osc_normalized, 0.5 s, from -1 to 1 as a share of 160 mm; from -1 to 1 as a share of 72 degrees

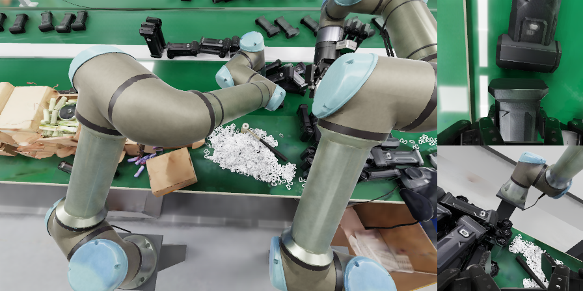R 536 -292 197, -84 8 -53, -19 89 42, 66. L 654 -114 18, 2 -21 -98, 100 4 1, 50. Camera 69 7 766, 43 6 -90, 6 -100 -3

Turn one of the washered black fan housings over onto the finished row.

[0.001, 0.001, -0.004, 0.000, 0.000, 0.000, -0.51, 0.003, 0.000, -0.075, 0.009, 0.009, -0.004, 0.76]
